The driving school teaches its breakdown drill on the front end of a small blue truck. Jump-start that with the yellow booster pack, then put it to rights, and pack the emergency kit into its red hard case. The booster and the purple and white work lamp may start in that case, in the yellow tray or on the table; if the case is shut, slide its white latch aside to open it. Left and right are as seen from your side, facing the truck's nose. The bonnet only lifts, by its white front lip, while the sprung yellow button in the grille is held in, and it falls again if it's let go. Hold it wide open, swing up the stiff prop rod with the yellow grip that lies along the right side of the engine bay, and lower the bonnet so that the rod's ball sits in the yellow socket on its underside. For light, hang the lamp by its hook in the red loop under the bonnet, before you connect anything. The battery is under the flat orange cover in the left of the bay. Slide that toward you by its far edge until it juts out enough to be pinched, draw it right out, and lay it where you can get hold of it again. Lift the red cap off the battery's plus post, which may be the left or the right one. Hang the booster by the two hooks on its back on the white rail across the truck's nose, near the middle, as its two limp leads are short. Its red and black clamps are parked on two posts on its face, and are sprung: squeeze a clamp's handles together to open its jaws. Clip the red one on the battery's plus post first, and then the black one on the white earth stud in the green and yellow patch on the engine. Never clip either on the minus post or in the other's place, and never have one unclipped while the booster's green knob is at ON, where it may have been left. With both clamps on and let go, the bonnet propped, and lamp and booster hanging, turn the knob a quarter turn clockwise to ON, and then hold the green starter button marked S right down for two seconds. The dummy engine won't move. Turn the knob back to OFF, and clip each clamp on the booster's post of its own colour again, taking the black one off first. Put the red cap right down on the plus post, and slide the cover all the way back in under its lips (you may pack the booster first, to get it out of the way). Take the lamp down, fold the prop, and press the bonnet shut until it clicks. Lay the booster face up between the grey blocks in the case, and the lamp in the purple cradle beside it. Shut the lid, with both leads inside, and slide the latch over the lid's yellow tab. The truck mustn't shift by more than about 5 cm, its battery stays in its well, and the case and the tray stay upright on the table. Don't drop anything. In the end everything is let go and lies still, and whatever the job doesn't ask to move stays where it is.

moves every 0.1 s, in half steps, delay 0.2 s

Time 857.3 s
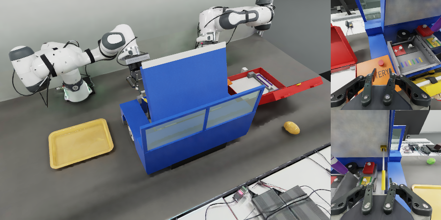C545 R472693473531566431409499459042e342655472 L566706529510582444402500483042e662658629

L520490495
L514488495
L512486497
L512486497
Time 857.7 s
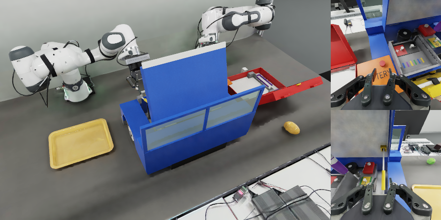C545 R472693473531566431409499459042e342655472 L568707528509583445402499483042e663658631

L512486497
L512486497
L512488499
L508492501
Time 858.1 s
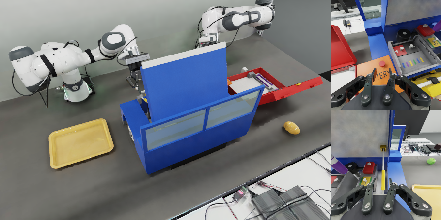C545 R472693473531566431409499459042e342655472 L568707527508583444401499484042e663658631

L504496502
hold
L498502504
L500502504
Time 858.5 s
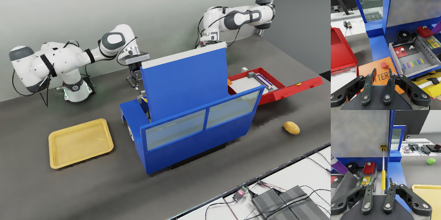C545 R472693473531566431409499459042e342655472 L570705527508582443401499485042e664658633

hold
hold
hold
hold
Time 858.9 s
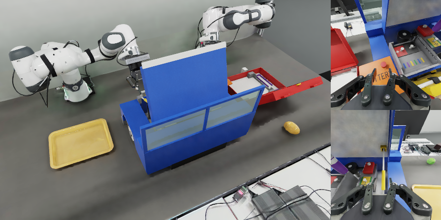C545 R472693473531566431409499459042e342655472 L570705527509582443401501486042e663656633

L501514488
L505528478
L506540468
L507544459
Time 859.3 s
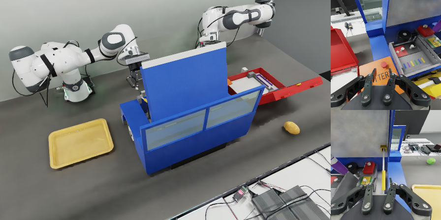C545 R472693473531566431409499459042e342655472 L570706527509582444401501485042e663656633

L505530460
L503524460
L499520460e492500476
L497520458e492500474
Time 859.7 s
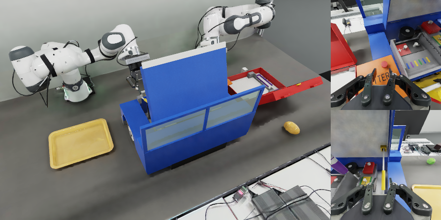C545 R472693473531566431409499459042e342655472 L571712526509583445401500484042e663657633

L495516462
L494516464
L492514464
L490516465
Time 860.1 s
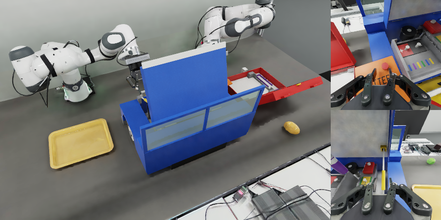C545 R472693473531566431409499459042e342655472 L572714524508583445401500484042e663656632

L489518463
L490518465
L490514469
L488510471
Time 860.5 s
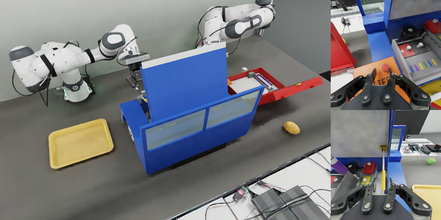C545 R472693473531566431409499459042e342655472 L573716522509583445401500484042e663656632

L488506473
L486506475
L486506475
L486506475
L487506481
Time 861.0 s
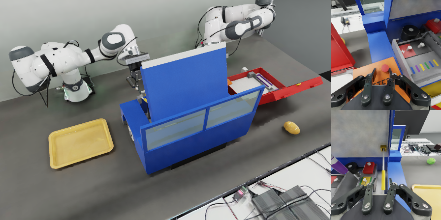C545 R472693473531566431409499459042e342655472 L573717521509583445401500484042e662657630

L491504487
L496502494
hold
L506500502
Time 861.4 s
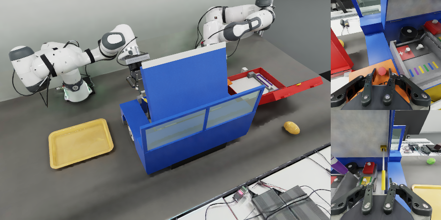C545 R472693473531566431409499459042e342655472 L571718518509582443401500485042e662657628

L506500504
L504500504
L504500506
L504500506
L504500506
L504500506
L502500506
L500500506
L498500506
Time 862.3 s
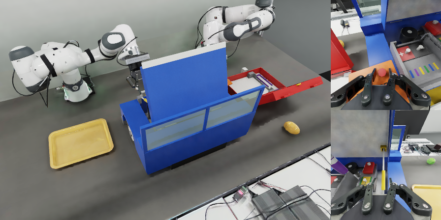C545 R472693473531566431409499459042e342655472 L571718518509582443401500484042e662657627

L498500506
L498500506
L498500504
hold
hold
